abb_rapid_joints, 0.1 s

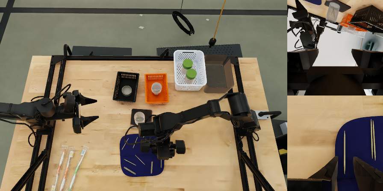R joints 7 121 79 -42 -35 -79, -147 -75 24, -57 2 -82, 3 100 0, 19. L joints -1 18 1 6 -12 -19, 29 206 160, 18 -97 -17, 93 23 -28, 80. Camera -273 -2 1023, 39 1 -92, 1 -100 -1
T_ROB_R: MoveAbsJ [7.1,121.4,79.4,-42.0,-35.0,-79.1], vmax, fine, tool0;
T_ROB_R: g_MoveTo 18.6;
T_ROB_L: MoveAbsJ [-1.1,17.9,1.4,6.2,-11.8,-18.6], vmax, fine, tool0;
T_ROB_L: g_MoveTo 79.8;

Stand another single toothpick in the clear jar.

T_ROB_R: MoveAbsJ [7.1,123.1,80.0,-42.1,-35.1,-80.1], vmax, fine, tool0;
T_ROB_R: g_MoveTo 19.2;
